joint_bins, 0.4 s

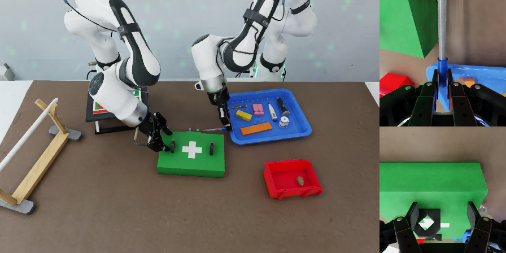R joints 13 12 11 -126 50 144 79, 519 -90 62, 5 55 -84, -100 8 0, 70. L joints -27 4 -21 -134 51 133 14, 454 141 64, 43 34 -83, -90 16 -40, 13. Camera 1034 -25 847, -60 1 -80, 1 100 1

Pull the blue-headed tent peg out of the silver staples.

128 128 128 128 128 128 128 203 128 127 128 127 128 129 128 1
